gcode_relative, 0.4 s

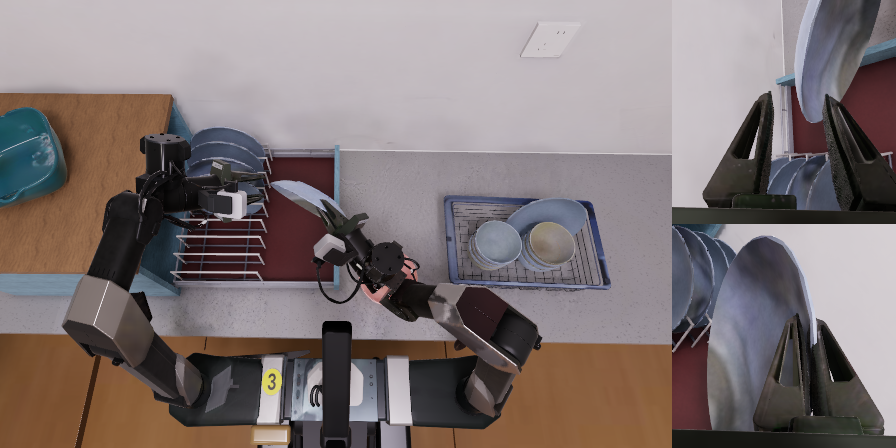R 334 25 320, 79 61 9, 42 -64 65, 3. L 352 151 363, 38 -76 -52, -76 6 -65, 29. Camera 5 -1 1025, 38 0 -92, 1 -100 1

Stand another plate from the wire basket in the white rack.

T1 G91 G1 X-0.4 Y0.8 Z1.0 A0.0 B-0.5 C0.1 S0.0
T2 G91 G1 X0.0 Y0.0 Z0.0 A0.0 B0.0 C0.0 S29.7
